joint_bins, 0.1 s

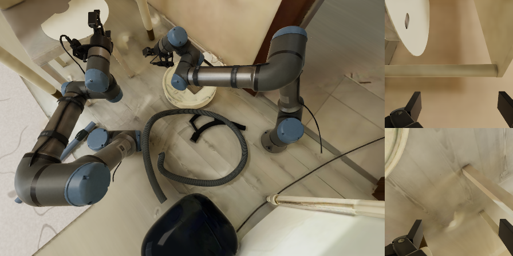R joints -22 -118 -83 -29 81 -128, 462 211 253, 38 53 -76, -30 85 44, 87. L joints -92 -58 -138 15 95 -91, 416 359 513, 100 6 -1, 1 0 100, 87. Camera -264 13 1038, 34 0 -94, -5 -100 -1

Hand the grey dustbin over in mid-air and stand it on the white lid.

126 134 117 111 133 111 255 128 128 128 128 128 128 254
